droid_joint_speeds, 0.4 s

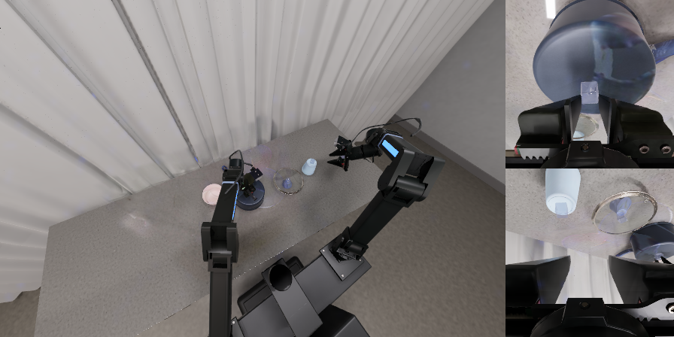R joints -54 115 86 -60 -43 -87, 318 -487 226, 55 39 -74, -55 83 4, 44. L joints -33 148 124 -51 17 50, 431 -99 115, 3 -39 -92, 100 7 0, 21. Camera 127 69 884, 44 -27 -85, -52 -85 0

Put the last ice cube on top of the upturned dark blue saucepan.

[0.00, 0.00, 0.00, 0.00, 0.00, 0.00, 0.47, 0.00, 0.01, 0.00, 0.00, 0.00, 0.01, 0.58]
